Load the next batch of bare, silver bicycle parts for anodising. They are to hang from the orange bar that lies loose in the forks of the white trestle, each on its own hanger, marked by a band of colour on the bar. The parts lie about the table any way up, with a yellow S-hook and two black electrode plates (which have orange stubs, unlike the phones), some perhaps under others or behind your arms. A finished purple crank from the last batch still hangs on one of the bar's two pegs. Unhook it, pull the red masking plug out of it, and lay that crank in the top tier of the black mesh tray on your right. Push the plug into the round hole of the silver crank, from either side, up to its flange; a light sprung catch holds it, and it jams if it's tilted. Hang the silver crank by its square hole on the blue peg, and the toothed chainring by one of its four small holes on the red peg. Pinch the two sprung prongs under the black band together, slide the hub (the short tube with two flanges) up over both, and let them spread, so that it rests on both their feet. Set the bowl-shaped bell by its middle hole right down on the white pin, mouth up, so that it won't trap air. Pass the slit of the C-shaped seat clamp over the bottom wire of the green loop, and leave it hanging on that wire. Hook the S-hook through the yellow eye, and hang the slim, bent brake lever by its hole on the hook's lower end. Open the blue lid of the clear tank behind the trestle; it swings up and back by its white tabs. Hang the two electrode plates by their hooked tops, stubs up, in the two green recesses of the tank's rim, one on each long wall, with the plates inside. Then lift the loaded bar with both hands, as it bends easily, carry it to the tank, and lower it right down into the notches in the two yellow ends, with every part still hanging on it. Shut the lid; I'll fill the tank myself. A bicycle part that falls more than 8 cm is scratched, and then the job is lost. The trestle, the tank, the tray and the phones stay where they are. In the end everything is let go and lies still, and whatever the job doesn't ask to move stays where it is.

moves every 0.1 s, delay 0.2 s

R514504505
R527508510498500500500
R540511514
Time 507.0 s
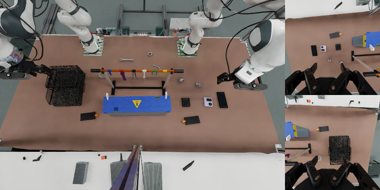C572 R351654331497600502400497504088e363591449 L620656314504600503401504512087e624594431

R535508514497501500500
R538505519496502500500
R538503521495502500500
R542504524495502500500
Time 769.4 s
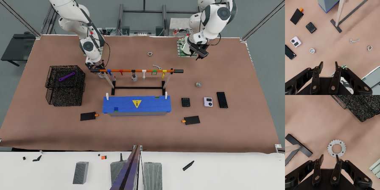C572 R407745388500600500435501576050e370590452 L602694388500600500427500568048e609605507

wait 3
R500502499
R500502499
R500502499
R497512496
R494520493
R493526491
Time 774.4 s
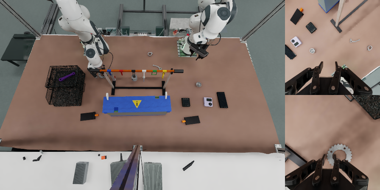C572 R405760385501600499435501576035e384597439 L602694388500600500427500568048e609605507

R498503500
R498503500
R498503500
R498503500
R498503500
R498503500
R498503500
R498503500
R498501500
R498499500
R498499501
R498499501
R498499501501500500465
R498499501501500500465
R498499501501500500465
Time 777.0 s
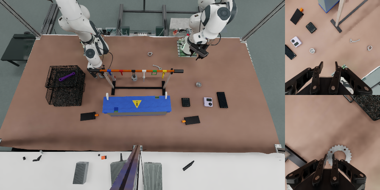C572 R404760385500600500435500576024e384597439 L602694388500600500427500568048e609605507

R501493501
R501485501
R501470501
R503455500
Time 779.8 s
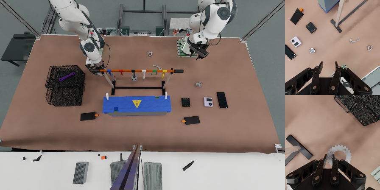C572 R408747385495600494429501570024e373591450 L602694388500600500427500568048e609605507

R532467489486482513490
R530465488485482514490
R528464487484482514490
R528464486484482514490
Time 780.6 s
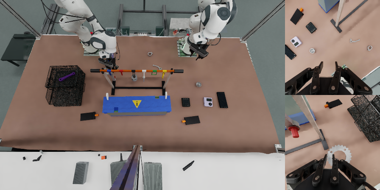C572 R428734381481591464408496538024e376590455 L602694388500600500427500568048e609605507

R530463482481482514490
R530464482481482514490
R531464481481482514490
R532465481481482513490
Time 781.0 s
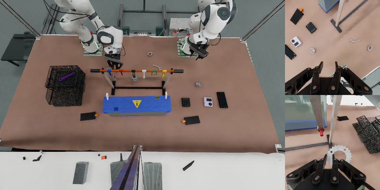C572 R437726379478582448403488521024e377590457 L602694388500600500427500568048e609605507

R534467481481482513490
R535468481481482513490
R536469481481482514490
R538470481481482514490
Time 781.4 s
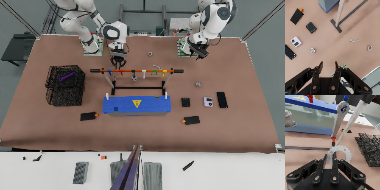C572 R446718377481571432403478505024e379590458 L602694388500600500427500568048e609605507

R539470481481481514490
R540469481482481515490
R540469481482481515490
R540468481481481514490
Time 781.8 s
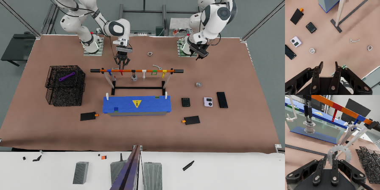C572 R455711375487558420406466491024e382591459 L602694388500600500427500568048e609605507

R540467482481481514490
R530475485485487510490
R521481488490492507490
R514486489493496504490
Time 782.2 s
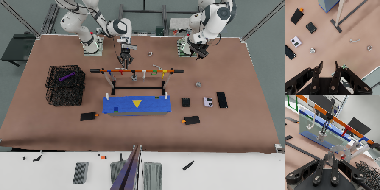C572 R464704372496546411414453480024e385592458 L602694388500600500427500568048e609605507

R511488490494497503490
R509489490494498502490
R509489490494498502490
R508492492495499501490
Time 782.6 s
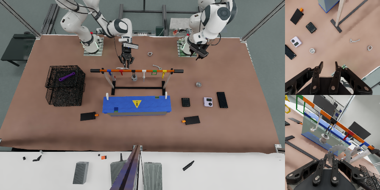C572 R466703371497544410416451479024e386592458 L602694388500600500427500568048e609605507

R506495495497500501490
R503498497
hold
hold
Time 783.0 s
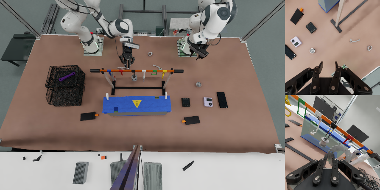C572 R468701369497540408417449480024e387592458 L602694388500600500427500568048e609605507

R498500500
R498500500
R498499500
hold
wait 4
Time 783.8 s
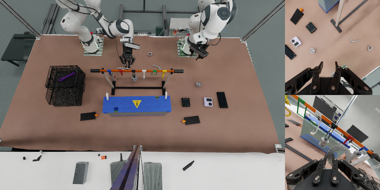C572 R468701369497540408417448481024e387593457 L602694388500600500427500568048e609605507

R499493496500499499490
R498486491499499499490
R499485489
R499487489
R499490490
R500494493
R500496495
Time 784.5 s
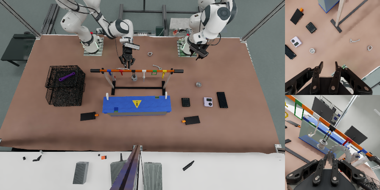C572 R467698366497538408417448482024e387592457 L602694388500600500427500568048e609605507

R500497497
R500497498
R500497499
R499497498
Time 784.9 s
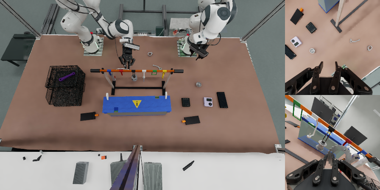C572 R467698365497538408417448482024e386592457 L602694388500600500427500568048e609605507

R499497498
R499498500
hold
R499500503
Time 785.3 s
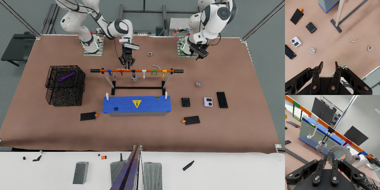C572 R467697364498539408416449480024e386592457 L602694388500600500427500568048e609605507

R499501503
R498501502
R497501501
R497501501
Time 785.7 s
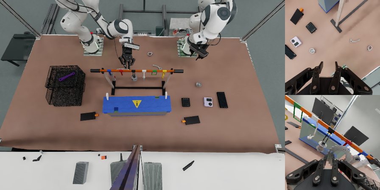C572 R468697364498539408416449480024e385592457 L602694388500600500427500568048e609605507

R498500500
hold
hold
hold
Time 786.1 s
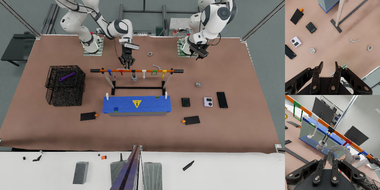C572 R467697364498539408416449480024e385592457 L602694388500600500427500568048e609605507

R500500498
R499502496
R500502496
R500502497
R501502498
R502502499
R502502499
R502502499
R502502499
R502502499
R501502499
R501502499
R501502499
R501502499
R501502499
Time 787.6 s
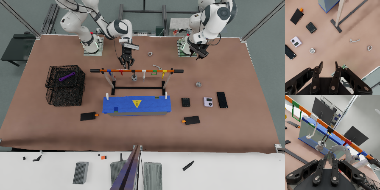C572 R467697364498539408416449480024e385592457 L602694388500600500427500568048e609605507

R501502499
R501502499
R501502499
R501502499
R501502499
R501501499
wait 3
R502499499
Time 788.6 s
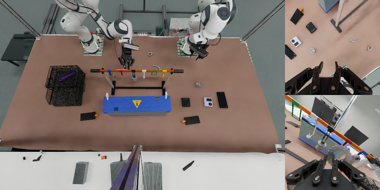C572 R467697363498539408416449480024e386592457 L602694388500600500427500568048e609605507

R502500499
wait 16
R500500499
R500501497
R500501497
R500501497
R501501498
R501502499
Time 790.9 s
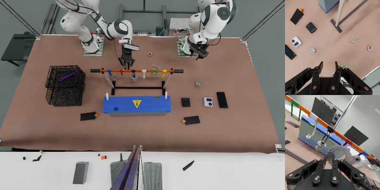C572 R467698363498539408416449480024e386592457 L602694388500600500427500568048e609605507

hold
hold
hold
hold
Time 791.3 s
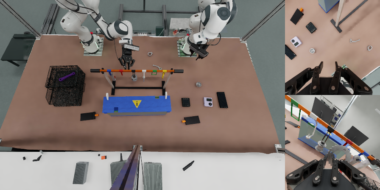C572 R467698362498539408416449480024e386592456 L602694388500600500427500568048e609605507

hold
R500500498
R499501496
R499501496
R499501497
R499501498
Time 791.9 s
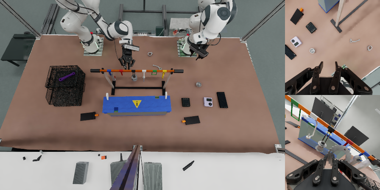C572 R467698362498539408416449480024e387593456 L602694388500600500427500568048e609605507

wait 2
R499502496
R500503493
R500503493
R500503494
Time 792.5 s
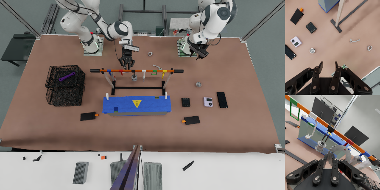C572 R467698361498539408416449480024e387593456 L602694388500600500427500568048e609605507

R500502497
hold
hold
hold
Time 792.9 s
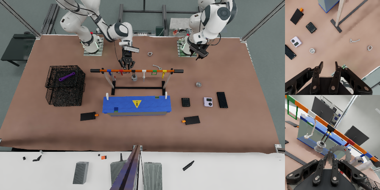C572 R467699360498539408416449480024e388593455 L602694388500600500427500568048e609605507

R500500497
R500502495
R500502493
R500503495
R500502497
R500501499
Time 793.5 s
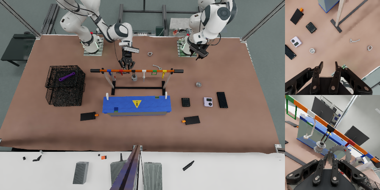C572 R467700358498539408416449480024e388593455 L602694388500600500427500568048e609605507

R500501499
R500500500
hold
R500501500
R500502500
R500502500500500500516
R500502500500500500516
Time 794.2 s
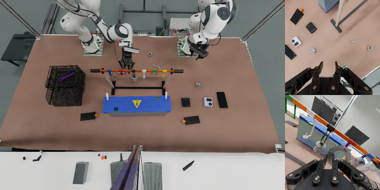C572 R467700358498539408416449480024e388593454 L602694388500600500427500568048e609605507

R500501500500500500516
R500501500500500500510
hold
hold
